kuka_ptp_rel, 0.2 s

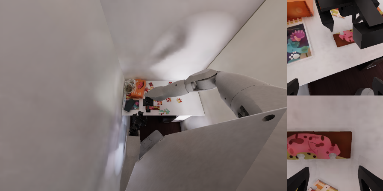R joints -38 -44 90 77 38 2 49, 424 -239 48, -1 -1 -100, 64 77 -1, 60. L joints -12 13 -37 -89 -11 20 21, 359 -101 122, 40 -65 -65, -85 -53 0, 90. Torso joints -36. Base. Head -38 65. Camera 183 7 982, 35 -27 -90, -62 -79 0

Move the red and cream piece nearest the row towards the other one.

R: PTP_REL {A1 0.00, A2 -3.11, A3 0.00, A4 1.16, A5 0.18, A6 1.21, A7 -1.13}
R: GRIP(65.4)
L: GRIP(89.3)
